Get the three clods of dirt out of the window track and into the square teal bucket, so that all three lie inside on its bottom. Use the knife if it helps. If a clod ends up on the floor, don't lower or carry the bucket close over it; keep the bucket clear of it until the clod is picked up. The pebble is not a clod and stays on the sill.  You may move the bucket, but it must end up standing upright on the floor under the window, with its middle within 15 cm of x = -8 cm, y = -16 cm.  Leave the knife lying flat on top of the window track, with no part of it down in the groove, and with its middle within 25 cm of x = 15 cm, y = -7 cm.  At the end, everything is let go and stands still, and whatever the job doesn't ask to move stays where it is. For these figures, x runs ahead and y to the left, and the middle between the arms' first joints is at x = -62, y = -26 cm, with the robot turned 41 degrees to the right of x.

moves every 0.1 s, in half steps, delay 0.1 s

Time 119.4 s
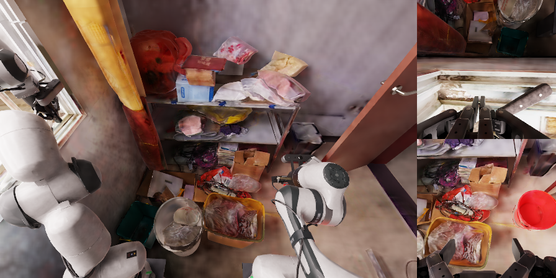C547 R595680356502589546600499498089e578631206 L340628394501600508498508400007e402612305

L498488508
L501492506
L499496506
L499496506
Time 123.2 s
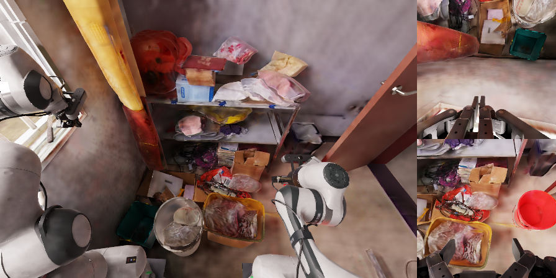C547 R595680356502589546600499498089e578631206 L366633387491597524497524403007e417603266

L526570467494504511493
L524570466494504511493
L524576464492504510493
L519562469494502511493
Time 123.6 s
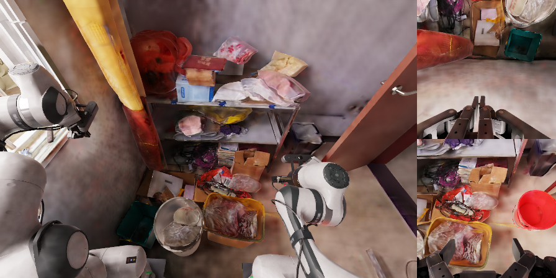C547 R595680356502589546600499498089e578631206 L372644383490597521495520402007e419603259

L519564467494502511493
L521566468494504511493
L524574466494504511493
L517560471494504511493
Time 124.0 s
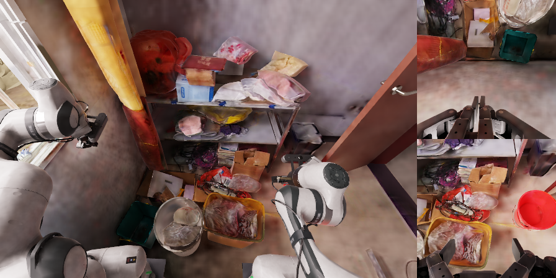C547 R595680356502589546600499498089e578631206 L378657379488598517493516402007e420604253

L517562471494504511493
L519564471494504511493
L521570470494504511493
L516558475495504511493
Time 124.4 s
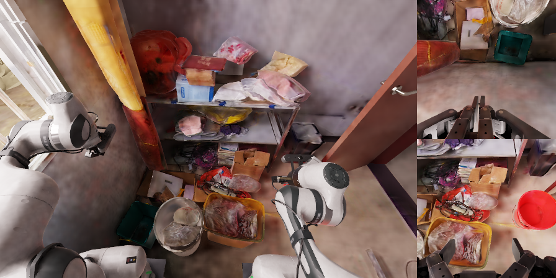C547 R595680356502589546600499498089e578631206 L382667376487598514491513401007e421605249

L511562476495504511493
L509566477496504509493
L511574476494506509493
L506560481494504509493
